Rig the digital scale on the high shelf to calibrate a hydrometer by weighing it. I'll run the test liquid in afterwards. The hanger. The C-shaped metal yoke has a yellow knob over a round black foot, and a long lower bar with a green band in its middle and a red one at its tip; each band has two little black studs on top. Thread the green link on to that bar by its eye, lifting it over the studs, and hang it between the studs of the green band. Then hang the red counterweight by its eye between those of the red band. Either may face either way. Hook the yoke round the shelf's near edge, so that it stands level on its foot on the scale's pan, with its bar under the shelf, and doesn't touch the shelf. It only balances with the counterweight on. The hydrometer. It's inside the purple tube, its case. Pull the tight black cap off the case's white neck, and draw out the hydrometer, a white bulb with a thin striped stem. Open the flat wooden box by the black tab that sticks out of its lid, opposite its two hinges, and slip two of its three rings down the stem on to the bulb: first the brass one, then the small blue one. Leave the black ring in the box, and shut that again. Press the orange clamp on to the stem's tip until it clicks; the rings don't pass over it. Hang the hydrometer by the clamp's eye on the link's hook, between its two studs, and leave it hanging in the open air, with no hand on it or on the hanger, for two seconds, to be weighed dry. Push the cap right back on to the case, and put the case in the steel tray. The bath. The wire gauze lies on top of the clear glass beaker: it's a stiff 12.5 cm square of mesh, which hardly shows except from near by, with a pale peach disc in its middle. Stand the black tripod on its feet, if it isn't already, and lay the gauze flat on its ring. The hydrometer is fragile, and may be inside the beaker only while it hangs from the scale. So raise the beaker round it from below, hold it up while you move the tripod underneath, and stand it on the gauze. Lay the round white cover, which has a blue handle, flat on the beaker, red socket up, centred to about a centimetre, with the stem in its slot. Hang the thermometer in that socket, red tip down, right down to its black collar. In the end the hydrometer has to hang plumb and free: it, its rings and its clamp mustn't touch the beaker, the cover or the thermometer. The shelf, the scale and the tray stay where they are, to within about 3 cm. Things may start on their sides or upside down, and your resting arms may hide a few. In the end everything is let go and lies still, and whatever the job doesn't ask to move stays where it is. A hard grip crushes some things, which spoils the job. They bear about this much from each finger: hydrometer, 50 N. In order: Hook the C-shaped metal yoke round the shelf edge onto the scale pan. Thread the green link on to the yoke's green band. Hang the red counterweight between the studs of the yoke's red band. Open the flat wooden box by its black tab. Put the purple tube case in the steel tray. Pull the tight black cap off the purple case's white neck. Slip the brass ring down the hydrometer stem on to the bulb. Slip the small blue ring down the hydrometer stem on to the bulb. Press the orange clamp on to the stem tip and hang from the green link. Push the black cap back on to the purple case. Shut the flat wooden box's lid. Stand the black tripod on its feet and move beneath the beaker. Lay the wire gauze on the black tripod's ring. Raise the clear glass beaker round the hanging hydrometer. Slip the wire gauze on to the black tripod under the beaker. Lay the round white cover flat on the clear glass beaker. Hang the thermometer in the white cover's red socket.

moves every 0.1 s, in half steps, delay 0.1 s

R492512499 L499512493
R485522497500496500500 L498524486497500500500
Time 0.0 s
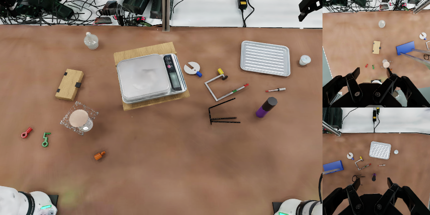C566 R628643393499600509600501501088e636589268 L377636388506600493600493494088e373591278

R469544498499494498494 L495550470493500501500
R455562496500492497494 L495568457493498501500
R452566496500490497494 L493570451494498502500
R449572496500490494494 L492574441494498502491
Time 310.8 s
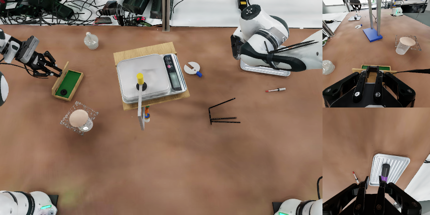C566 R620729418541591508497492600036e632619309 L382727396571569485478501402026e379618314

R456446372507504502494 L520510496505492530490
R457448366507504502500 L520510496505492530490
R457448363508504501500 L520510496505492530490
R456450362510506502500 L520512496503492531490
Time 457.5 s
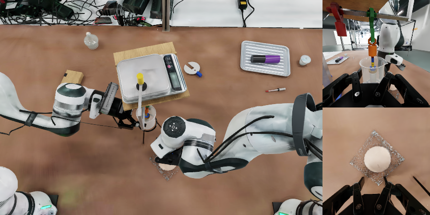C566 R515754315502600508401501512066e593608276 L492705332596513476475500403068e334642316

R478484529
R478484529
R478484529
R478484529
R478484529
R480486525
R486492517
R492498506
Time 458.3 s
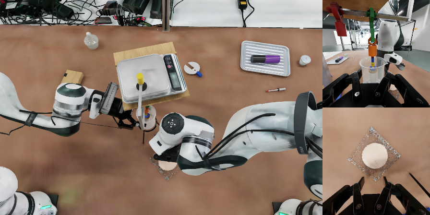C566 R514752318502600509401501511066e593608276 L492705332596513476475500403068e334642316

R497502500
R500504497
hold
hold
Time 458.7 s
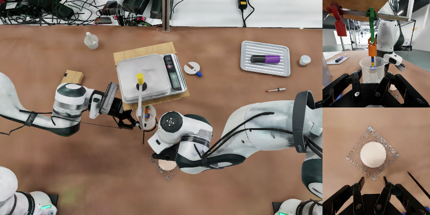C566 R512752319501600509401501511066e592608277 L492705332596513476475500403068e334642316

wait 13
R502500499
R503502497
R503504497
R503506497
R503508497
R503510497
R503512497
R503514497
R503516497
R503518497
R502520499
R502520499
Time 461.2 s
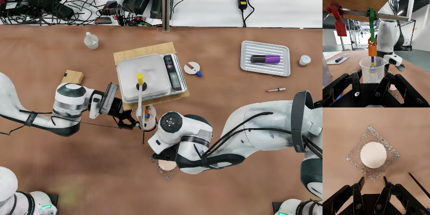C566 R513753319502600508401501511066e592609277 L492705332596513476475500403068e334642316

R500518500
R500518500
R500516503
R500514503
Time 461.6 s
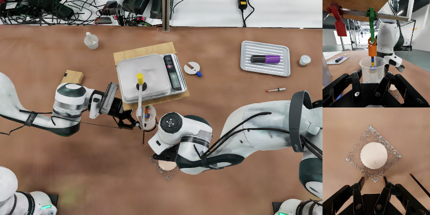C566 R513754318502600508401501511066e592609278 L492705332596513476475500403068e334642316

R500512503
R500512503
R500512503
R500510503
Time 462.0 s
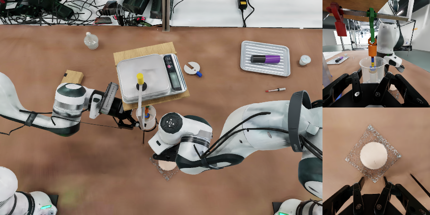C566 R513755319502600508401501511066e591610278 L492705332596513476475500403068e334642316

R501508502
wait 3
R500502497
R500502497
R499502493
R498502488
R499502483
R499502480
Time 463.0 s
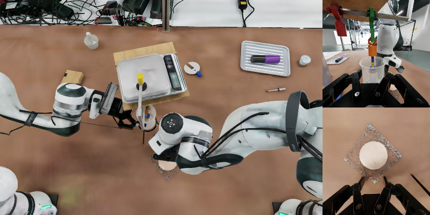C566 R513756319501600508401500511066e591610278 L492705332596513476475500403068e334642316

R500502479
R502502477
R503502476
R505502475
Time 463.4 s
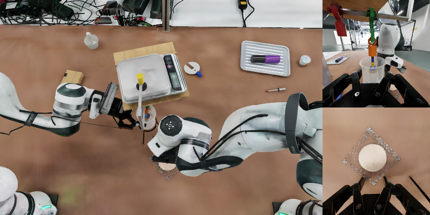C566 R512756317501600508400500510066e591610277 L492705332596513476475500403068e334642316

R505502469
R506502466
R504502462
R505502456
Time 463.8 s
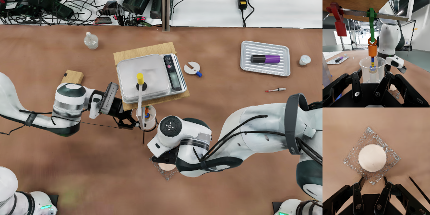C566 R511756317501600509400500510066e590610277 L492705332596513476475500403068e334642316

R505502454
R505502451
R504502449
R506504448
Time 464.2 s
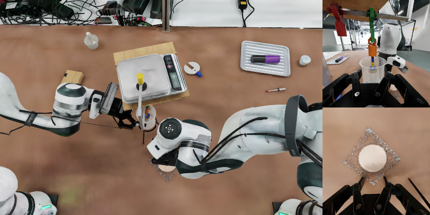C566 R511755315501600509400500510066e590610276 L492705332596513476475500403068e334642316

R507504449
R507504449
R508504448
R507504447
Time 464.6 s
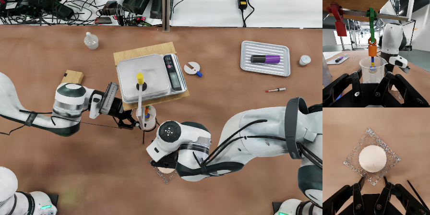C566 R510755313501600510400500510066e590609275 L492705332596513476475500403068e334642316

R509504445
R509504445
R509506445
R510506447
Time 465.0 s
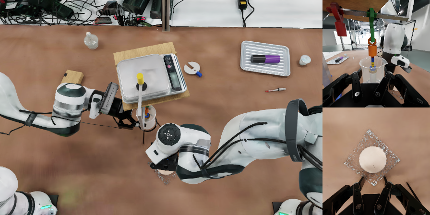C566 R510755311501600510400500510066e590609274 L492705332596513476475500403068e334642316

R510506450
R509506453
R511506457
R512506458
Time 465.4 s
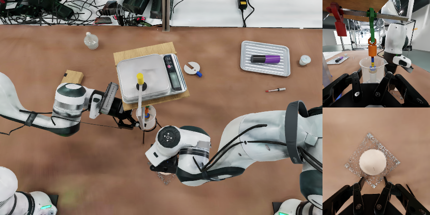C566 R510755309501600510400500510066e590609273 L492705332596513476475500403068e334642316

R512506461
R512504461
R512504461
R512504461
R512504461
R512504461
R513504463
R513504463
R513504463
R511504464
R511504464
R511502464
R511500467
R509496471
R508490475
R507484481
R505478485
R505474490
R503468495
R504468499
R504466502
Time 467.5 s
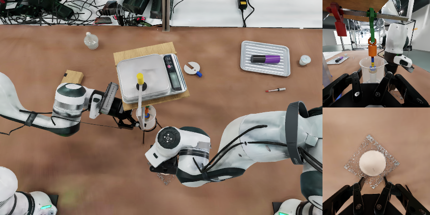C566 R509755308500600510400499509066e590608273 L492705332596513476475500403068e334642316

R507470502
R508474503496504498500
R509478508496506498500
R512480514496506498500
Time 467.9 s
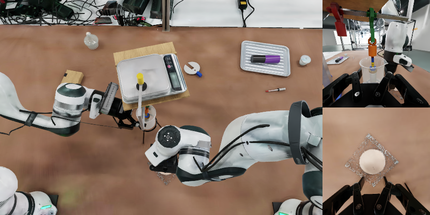C566 R509753309500599510400499510066e590608273 L492705332596513476475500403068e334642316

R513482518496506498500
R513484521496506498500
R513484521496506498500
R511486519496504498500
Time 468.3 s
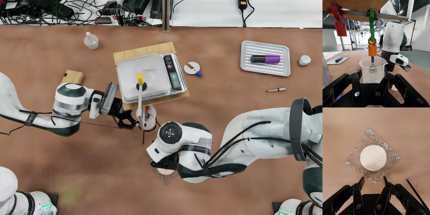C566 R511753312500599510401499512066e591608274 L492705332596513476475500403068e334642316

R509486516
R507486515496502498500
R506488516
R505488515496502498500
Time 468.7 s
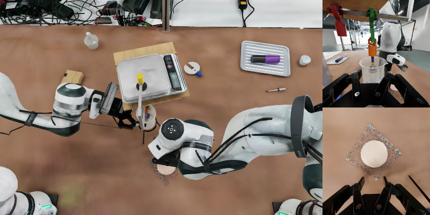C566 R513753315501599510401499514066e592608275 L492705332596513476475500403068e334642316

R503488513
R502490512
R501490507
R500490506
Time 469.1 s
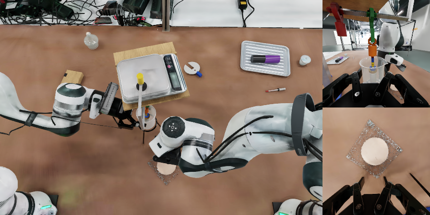C566 R514753317501599510401499515066e592608276 L492705332596513476475500403068e334642316

R498490504
R497490503
R497490503
R497490503
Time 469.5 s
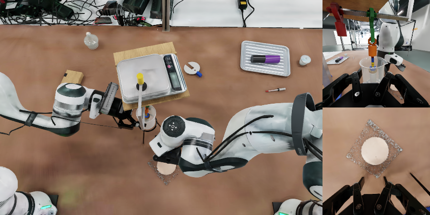C566 R514753317501600510401499515066e592608276 L492705332596513476475500403068e334642316

R496490501
R496492498
R500496497
R502498496
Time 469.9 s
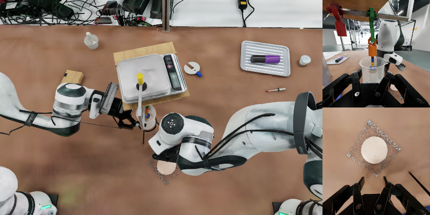C566 R513752318501600509401500515066e593608276 L492705332596513476475500403068e334642316

R502500496
R502500496
R502500496
R502500496
R502500496
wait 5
R502502499
R502504499
R502506499
R502508499
R502510499
R502512499
R502514499
R502516499
R502518499
R500520500
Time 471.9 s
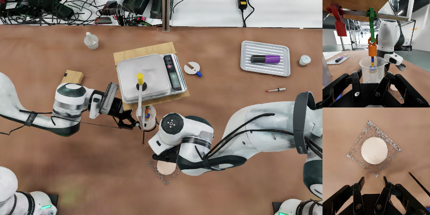C566 R513753317502600508401500515066e592608277 L492705332596513476475500403068e334642316

R500518500
R498518501
R497516503
R497514503
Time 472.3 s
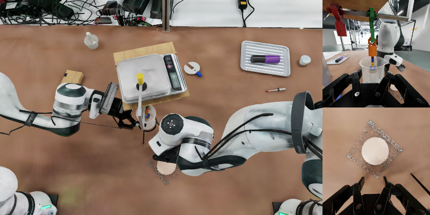C566 R514754317502600508401501515066e592608277 L492705332596513476475500403068e334642316

R495512504
R495512504
R495512504
R495512504
R495512504
R495512504
R495510504
R497508505
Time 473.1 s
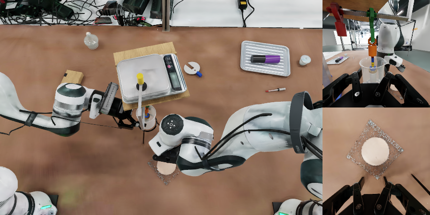C566 R514755317502600507401501515066e592609277 L492705332596513476475500403068e334642316

R498504507
R498500507
R498498507
R498498507
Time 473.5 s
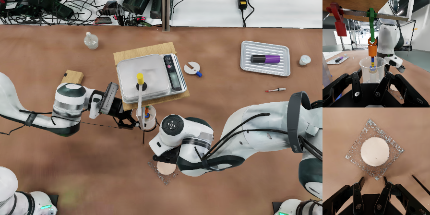C566 R514756317502600507401500515066e591609277 L492705332596513476475500403068e334642316

R498498507
R500498506
R500500506
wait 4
R497500500
R496500498
R495500494
R491500489
R490500485502498499500
R489500481
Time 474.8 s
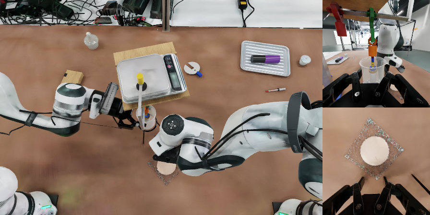C566 R513756317501600508401500515066e591609277 L492705332596513476475500403068e334642316

R487500479502496499500
R487500479
R487500479
R487500479502496499500
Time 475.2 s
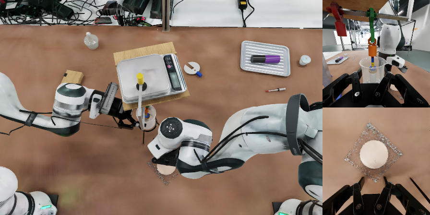C566 R512756314501600508401500513066e591609276 L492705332596513476475500403068e334642316

R487500479
R487500479
R487500479500496500500
R486500478
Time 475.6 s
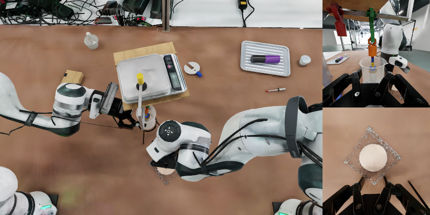C566 R511756312501600508401500511066e590609276 L492705332596513476475500403068e334642316

R488500476
R485500473500496500500
R484500469
R483500465500496500500
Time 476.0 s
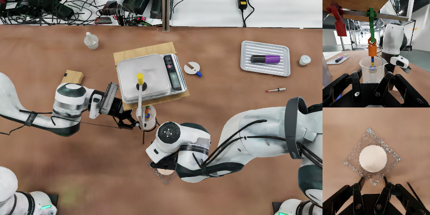C566 R510755311501600509400500509066e590609275 L492705332596513476475500403068e334642316

R480500462
R479500457499496498500
R481500459
R483502459497496500500
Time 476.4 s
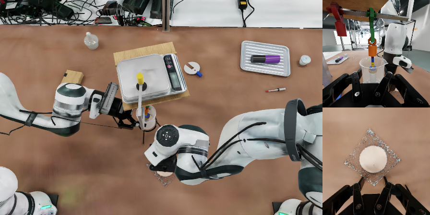C566 R508755309501600509400500507066e589609274 L492705332596513476475500403068e334642316

R485502460
R487504464
R491504468499498498500
R491504471
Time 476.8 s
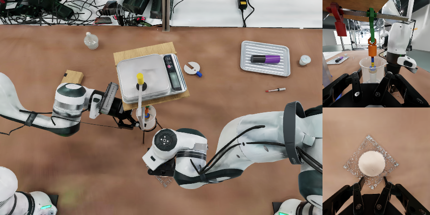C566 R506755305500600509400500505066e589609274 L492705332596513476475500403068e334642316

R491504468499498498500
R490504467499496498500
R490504467
R490504467
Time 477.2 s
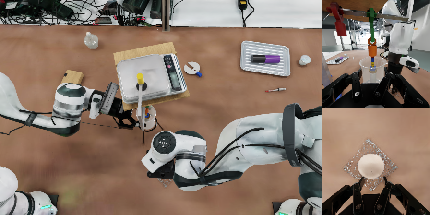C566 R505755303500600509400500503066e588609273 L492705332596513476475500403068e334642316

R491504468499498498500
R491504468500496497500
R490504467
R491504465
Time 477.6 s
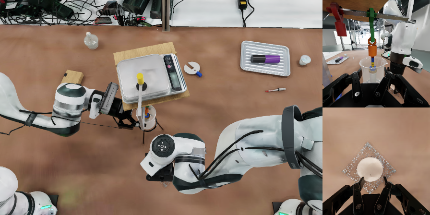C566 R504755300500600509400500501066e588609272 L492705332596513476475500403068e334642316

R493504467499498498500
R493504467
R494504468499496498500
R494504468
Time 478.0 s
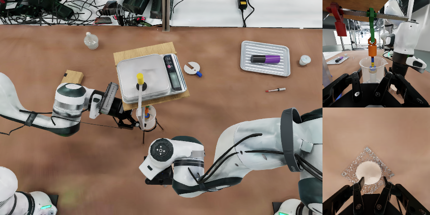C566 R503755298499600509400499499066e587609271 L492705332596513476475500403068e334642316

R494504468
R494504468500496497500
R493504467
R494504465
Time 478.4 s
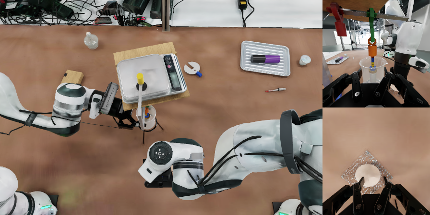C566 R502755296499600509400499497066e587609271 L492705332596513476475500403068e334642316

R493504467499498498500
R494504468
R495504473499498498500
R498504476
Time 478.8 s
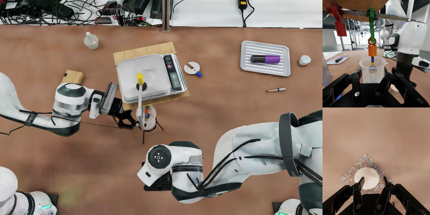C566 R501755292499600509400499495066e587609270 L492705332596513476475500403068e334642316

R499504480
R499504483
R500504484
R500504484
R500504484
R500504484
R500504484
R501504486
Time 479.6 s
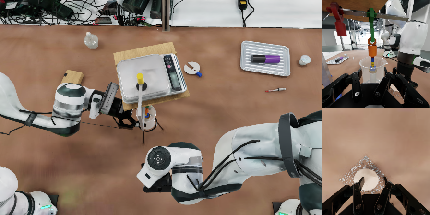C566 R501755291499600509400499495066e586609270 L492705332596513476475500403068e334642316

R501504489
R502504493
R503504495
R505504496
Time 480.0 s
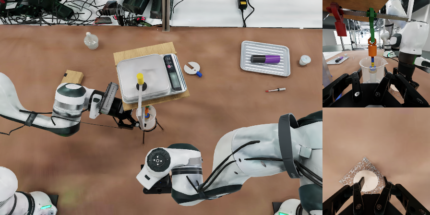C566 R500755290499600509400499495066e586609269 L492705332596513476475500403068e334642316

R505504496
R505502496
R505502496
R505502496
R505502496
R505502496
R505502496
R503502497
R503498497
R503494497
R502484499
R503474500
R503470503
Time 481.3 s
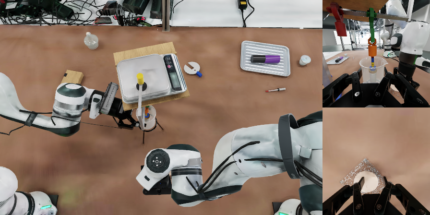C566 R501755289500600508400500495066e586609269 L492705332596513476475500403068e334642316

R501464507
R503464513500496500500
R506466519500494500500
R514470525498484501500
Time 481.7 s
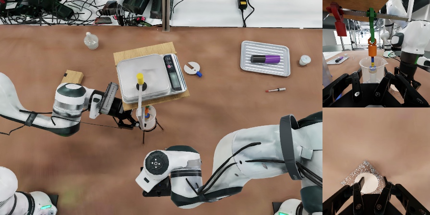C566 R501754288501600508400501494066e587609269 L492705332596513476475500403068e334642316

R520474530497474503500
R528476536494462502500
R538476538494456502500
R542478537493454504500
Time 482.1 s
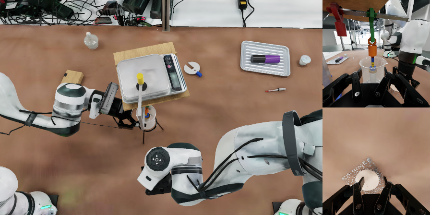C566 R502754290501600507401502483066e588609271 L492705332596513476475500403068e334642316

R543476535494454505500
R543476532492454506500
R543476529492452506500
R543476529492454506500
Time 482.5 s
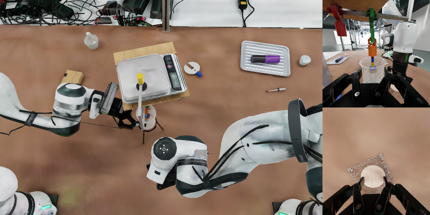C566 R506754294500600503408501462066e591608276 L492705332596513476475500403068e334642316

R539476527494458505500
R531474521495470507500
R528474518497474505500
R526474515497474505500
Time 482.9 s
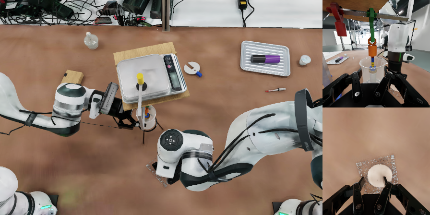C566 R510754297499600500416500445066e595608279 L492705332596513476475500403068e334642316

R526474515497476505500
R526476518497478505500
R527476519497478505500
R526476518497482505500
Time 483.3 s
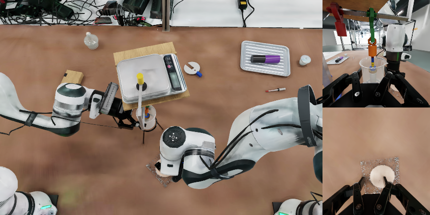C566 R512754298499600499423499437066e597608281 L492705332596513476475500403068e334642316

R523476515497484505500
R520476512497488505500
R518476509497490505500
R515476508498492504500
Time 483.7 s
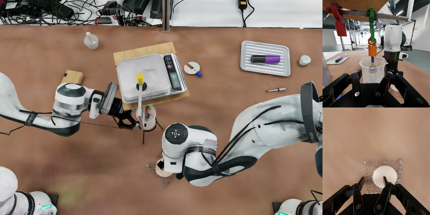C566 R514754300499600498427498432066e598607282 L492705332596513476475500403068e334642316

R515476508498494504500
R515476508498496504500
R515476508
R515478508
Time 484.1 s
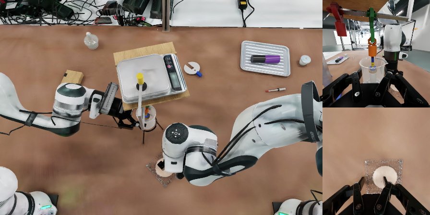C566 R514754300499600497428497431066e598607282 L492705332596513476475500403068e334642316

R515478508e524482498
R515478508e524482498
R516478510
R518480511
R516482513
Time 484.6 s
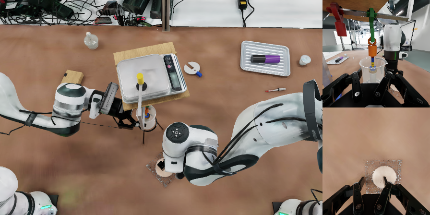C566 R514754299498600496428496431066e599607283 L492705332596513476475500403068e334642316

R515482511
R515482511
R515482511
R515482511
R515482511
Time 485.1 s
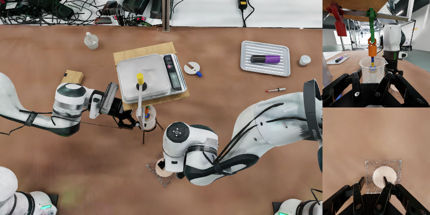C566 R514754299498600496428496431066e599607283 L492705332596513476475500403068e334642316

R512482508
R507486502
R502492496
R496498493
